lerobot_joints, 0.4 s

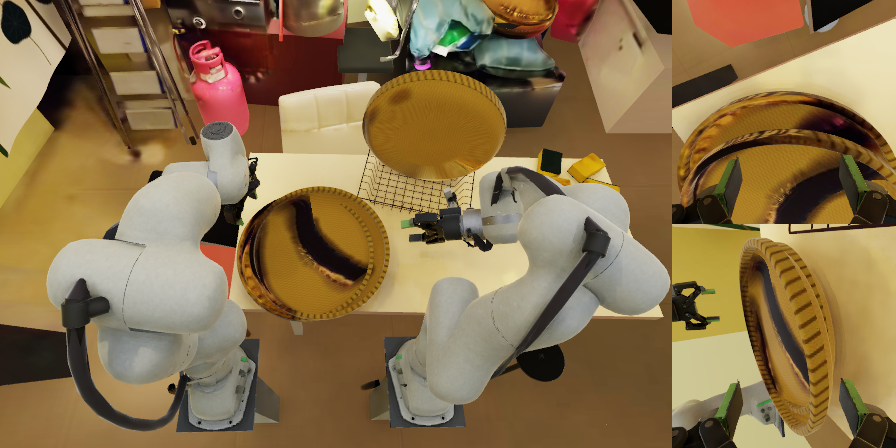R joints 80 -17 -112 -152 49 116 -61, 355 -246 149, 12 91 -41, -3 -41 -91, 88. L joints 22 -16 -31 -151 -13 137 -68, 410 219 183, 0 0 -100, 94 -35 0, 87. Camera -191 -16 1193, 48 -2 -88, -2 -100 2
{"right_j1.pos": 80.3, "right_j2.pos": -17.3, "right_j3.pos": -111.7, "right_j4.pos": -152.4, "right_j5.pos": 49.1, "right_j6.pos": 116.1, "right_j7.pos": -61.4, "right_grip.pos": 100, "left_j1.pos": 21.8, "left_j2.pos": -15.8, "left_j3.pos": -31.4, "left_j4.pos": -150.8, "left_j5.pos": -12.7, "left_j6.pos": 136.5, "left_j7.pos": -67.6, "left_grip.pos": 100}

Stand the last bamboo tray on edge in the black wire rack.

{"right_j1.pos": 94.6, "right_j2.pos": -43.3, "right_j3.pos": -133.4, "right_j4.pos": -147.1, "right_j5.pos": 34.6, "right_j6.pos": 120.3, "right_j7.pos": -64.3, "right_grip.pos": 100, "left_j1.pos": 22.0, "left_j2.pos": -15.7, "left_j3.pos": -31.5, "left_j4.pos": -150.6, "left_j5.pos": -12.7, "left_j6.pos": 136.5, "left_j7.pos": -67.6, "left_grip.pos": 100}
